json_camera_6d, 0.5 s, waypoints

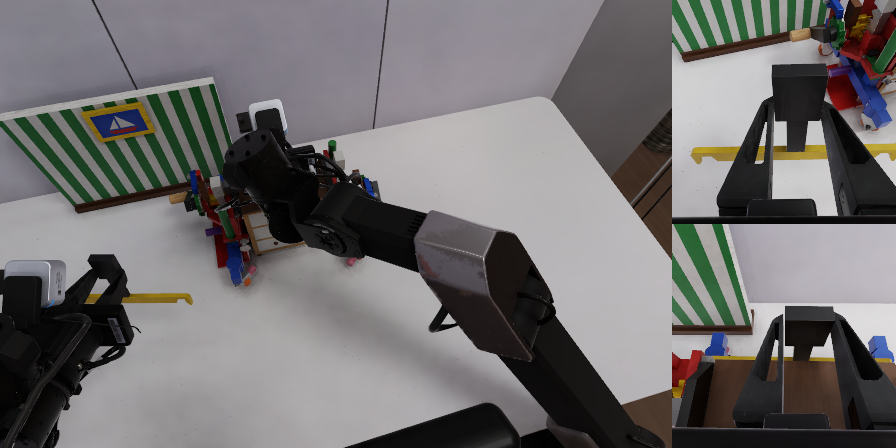R -95 -117 650, -23 -58 78, 97 -22 13, 28. L -274 64 522, 0 -58 82, 100 0 0, 28. Camera 663, 0 -52 -85
{"right": {"position": [-0.095, -0.117, 0.650], "rotation": [-0.093, -0.782, -0.616, 0.968, -0.216, 0.127], "gripper": 0.028}, "left": {"position": [-0.274, 0.064, 0.522], "rotation": [0.003, -0.815, -0.579, 1.000, 0.004, 0.000], "gripper": 0.028}}

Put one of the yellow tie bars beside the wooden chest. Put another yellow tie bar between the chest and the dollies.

{"right": {"position": [-0.093, -0.113, 0.660], "rotation": [-0.090, -0.783, -0.616, 0.970, -0.208, 0.124], "gripper": 0.000}, "left": {"position": [-0.274, 0.064, 0.522], "rotation": [0.003, -0.816, -0.578, 1.000, 0.005, -0.001], "gripper": 0.000}}
